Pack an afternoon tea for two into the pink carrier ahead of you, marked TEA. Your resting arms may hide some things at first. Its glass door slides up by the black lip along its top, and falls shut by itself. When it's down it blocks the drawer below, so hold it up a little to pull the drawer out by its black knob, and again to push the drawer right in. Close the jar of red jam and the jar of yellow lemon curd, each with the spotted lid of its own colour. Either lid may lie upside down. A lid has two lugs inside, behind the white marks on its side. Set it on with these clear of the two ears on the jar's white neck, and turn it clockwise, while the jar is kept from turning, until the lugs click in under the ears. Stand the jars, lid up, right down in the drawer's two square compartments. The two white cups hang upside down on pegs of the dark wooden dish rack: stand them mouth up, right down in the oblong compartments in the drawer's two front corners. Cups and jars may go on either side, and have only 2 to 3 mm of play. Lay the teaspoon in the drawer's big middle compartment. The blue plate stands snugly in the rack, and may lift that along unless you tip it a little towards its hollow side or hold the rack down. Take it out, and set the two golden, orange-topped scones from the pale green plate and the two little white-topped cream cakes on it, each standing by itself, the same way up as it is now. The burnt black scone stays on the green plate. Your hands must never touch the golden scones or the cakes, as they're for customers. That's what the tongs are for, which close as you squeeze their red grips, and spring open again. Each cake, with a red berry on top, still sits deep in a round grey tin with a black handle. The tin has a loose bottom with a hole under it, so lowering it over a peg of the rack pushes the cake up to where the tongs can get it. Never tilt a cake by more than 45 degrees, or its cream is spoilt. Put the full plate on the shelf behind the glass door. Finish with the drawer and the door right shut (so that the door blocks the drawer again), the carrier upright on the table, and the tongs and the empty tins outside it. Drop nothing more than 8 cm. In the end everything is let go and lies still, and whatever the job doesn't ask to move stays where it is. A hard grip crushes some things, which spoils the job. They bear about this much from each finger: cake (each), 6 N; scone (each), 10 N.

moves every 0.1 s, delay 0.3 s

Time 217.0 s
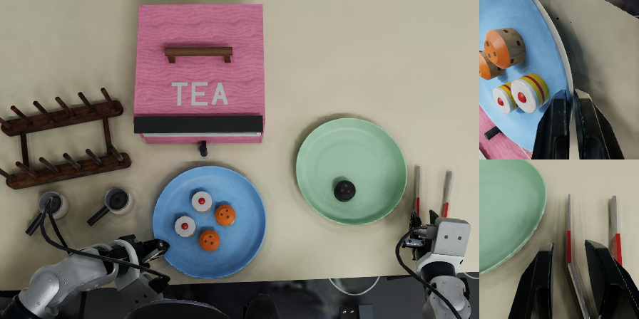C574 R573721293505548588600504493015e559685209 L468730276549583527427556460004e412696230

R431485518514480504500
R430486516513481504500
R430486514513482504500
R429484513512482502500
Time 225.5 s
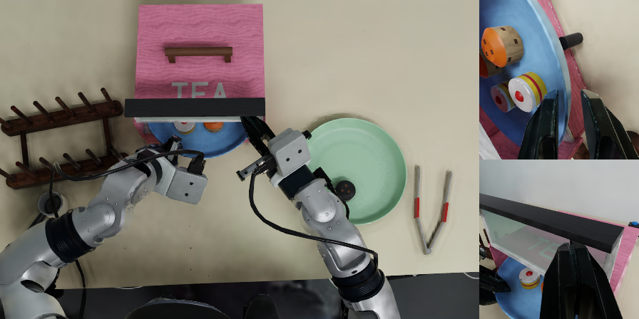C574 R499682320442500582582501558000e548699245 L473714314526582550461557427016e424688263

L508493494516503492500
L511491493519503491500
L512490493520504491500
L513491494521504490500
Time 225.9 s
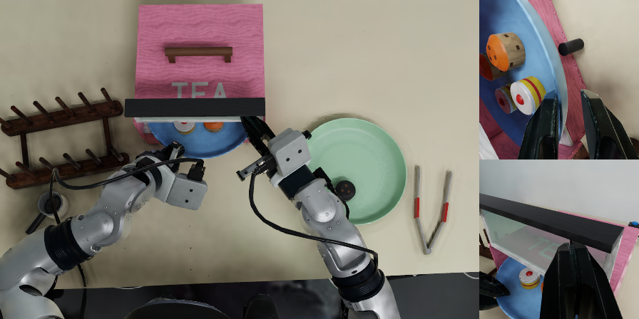C574 R499682320442500582582501558000e548699245 L474714313531577556463564432016e423690261

L514491493521504491500
L515491494520504491500
L516491494520505491500
L513494499516504492500
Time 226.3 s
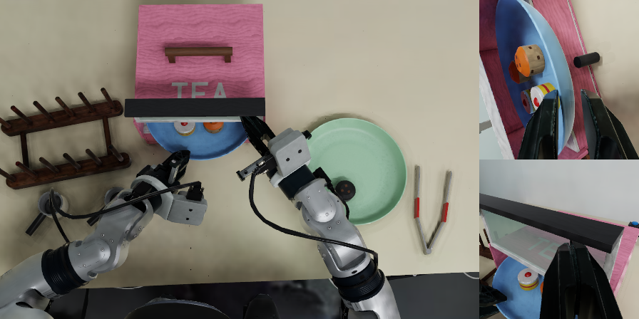C574 R499682320442500582582501558000e548699245 L478712311541559570471581449016e420695253

L510496504512503494500
L505499512506502497500
L502501516503501499500
L501501520
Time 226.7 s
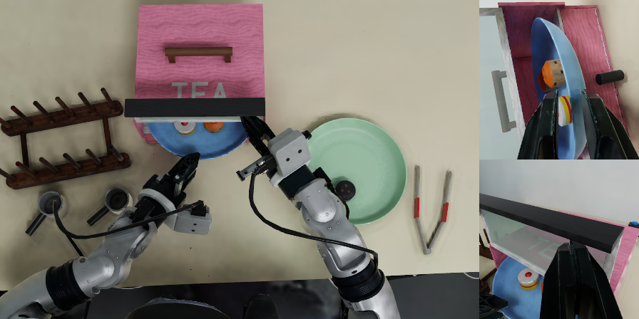C574 R499682320442500582582501558000e548699245 L482709310550538578479593468016e420698249

L500501521
L500502520
L499503519
L500502515
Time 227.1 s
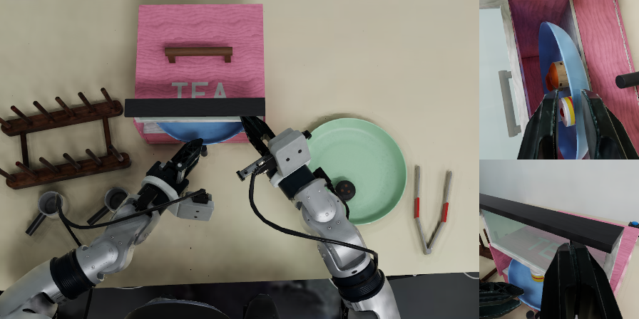C574 R499682320442500582582501558000e548699245 L483709317551533579480594473016e422698252

L499502513
L500501508
L500501506
L501500502
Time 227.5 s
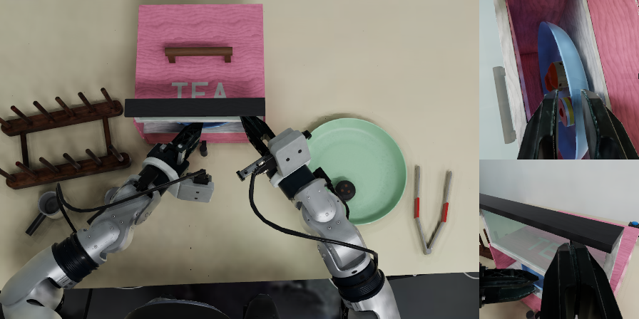C574 R499682320442500582582501558000e548699245 L483709323551534579480594473016e424697255

hold
L502499500
L502499500
L502499499
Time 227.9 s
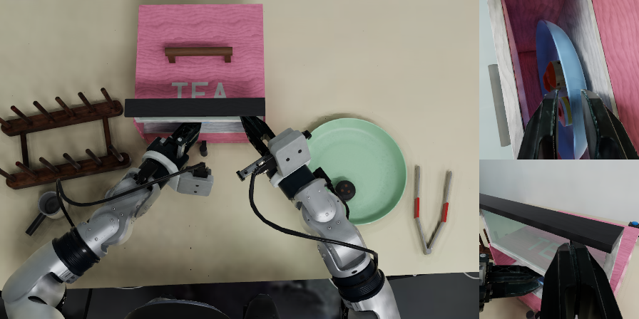C574 R499682320442500582582501558000e548699245 L483710326551534579480594473016e424696257

hold
hold
hold
L501500494
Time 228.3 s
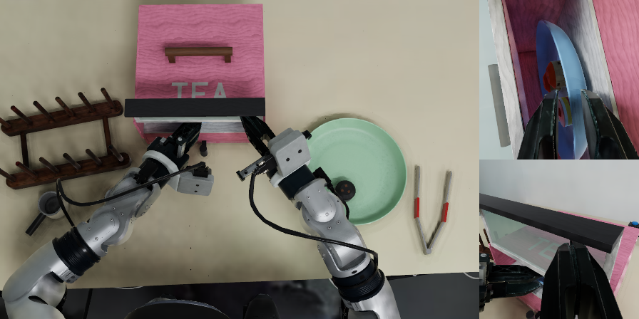C574 R499682320442500582582501558000e548699245 L483710326551534579480594472016e424696256

L501500490
L501501481
L500502476
R500507500 L501502472
R500513500 L501500472
R500524501 L501500476501501502509
